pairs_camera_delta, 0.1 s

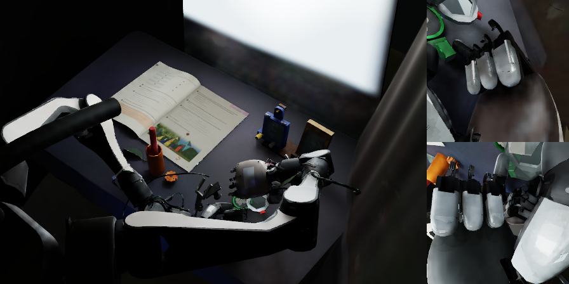R 120 147 1243, 4 74 68, 98 11 -18, 45, tips 21 103 76, 23 33 83, 9 71 10, 26 66 -2, 39 65 -17. L 58 190 1250, 29 -4 96, 82 52 -23, 20, tips 37 -87 75, 36 -37 79, 25 -66 19, 40 -65 2, 52 -63 -12. Camera 1119, 0 -62 -79

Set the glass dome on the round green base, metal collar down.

R: position x=-17 y=-3 z=+6 rotation rx=+0.0 ry=-1.0 rz=-1.3 grip=-45 thumb thumb_x=+0 thumb_y=+0 thumb_z=+0 index index_x=+0 index_y=+0 index_z=+0 little little_x=+0 little_y=+0 little_z=+0 | L: position x=+0 y=+0 z=+0 grip=+7 thumb thumb_x=+0 thumb_y=+0 thumb_z=+0 index index_x=+0 index_y=-1 index_z=+0
